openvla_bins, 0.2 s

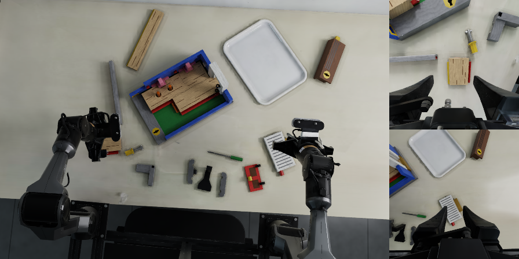R 301 32 1165, 3 -27 96, 100 9 0, 37. L -291 25 1265, 13 14 98, 9 98 -15, 92. Camera 1315, 0 -14 -99

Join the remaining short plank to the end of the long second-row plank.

128 128 128 128 128 128 97 129 133 127 129 128 124 238
